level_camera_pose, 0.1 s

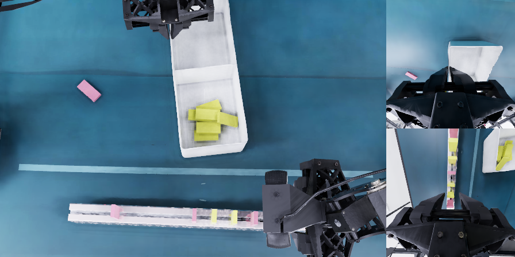R 154 693 51, -30 95 0, 1 0 100, 41. L -49 736 395, 0 100 0, 99 0 11, 2. Camera 798, -1 96 27, 100 1 0
R538673263470595500501500600041 L488684349500600500599500511002

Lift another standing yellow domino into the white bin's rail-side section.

R539676262472596501501499600041 L488684348500600500599500511000
